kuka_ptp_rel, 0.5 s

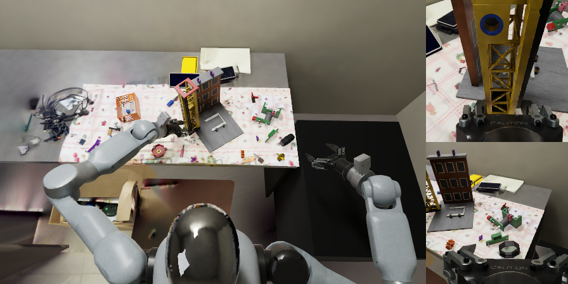R joints -129 29 103 113 64 -33 -35, 417 -435 246, 75 34 -57, 40 -92 -2, 101. L joints -20 -44 70 -83 -75 24 11, 630 90 59, 45 -55 -71, -77 -64 0, 56. Camera -1 -19 1221, 43 -1 -90, -2 -100 0

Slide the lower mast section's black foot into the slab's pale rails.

L: PTP_REL {A1 -1.17, A2 -2.63, A3 2.08, A4 1.43, A5 1.49, A6 -1.22, A7 3.22}
L: GRIP(14.3)
